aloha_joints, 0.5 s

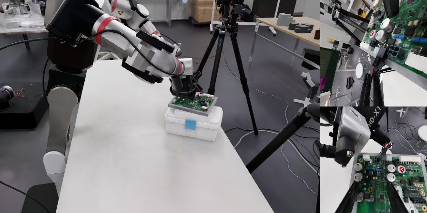R joints -72 -50 78 -93 123 -32 104, 408 -32 170, 30 48 -82, 84 -54 0, 60. L joints -72 41 -90 -60 -139 12 -63, 507 63 154, 53 -66 -54, -70 2 -72, 3. Camera 124 -1061 749, 14 85 -51, 99 -16 0
[-1.251, 0.710, -1.568, -1.048, -2.421, 0.211, -1.108, 0.04, -1.250, -0.879, 1.367, -1.631, 2.151, -0.561, 1.810, 0.68]

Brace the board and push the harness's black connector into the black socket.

[-1.264, 0.710, -1.584, -1.047, -2.421, 0.203, -1.121, 0.00, -1.248, -0.875, 1.366, -1.622, 2.155, -0.553, 1.808, 0.68]
